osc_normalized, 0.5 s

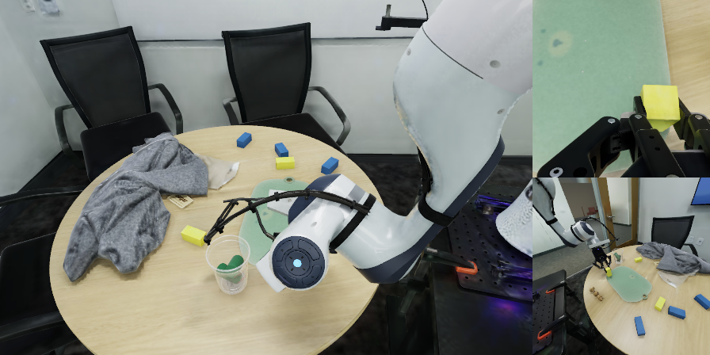R 465 91 63, 6 -71 -70, -100 -9 0, 29. Camera 405 574 651, 23 -73 -64, -96 -27 -3

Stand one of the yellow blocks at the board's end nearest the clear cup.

[-0.005, -0.002, -0.008, -0.003, -0.003, -0.003, 1.00]
